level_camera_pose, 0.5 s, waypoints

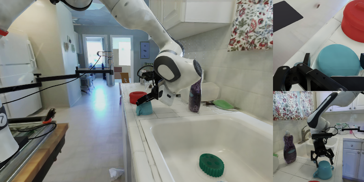R 32 241 690, -57 58 58, 71 -2 71, 87. Camera 498, 0 25 97, 100 1 0
R508560422443558558571498571087

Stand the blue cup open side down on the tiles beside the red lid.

R514542416444559558571498571088
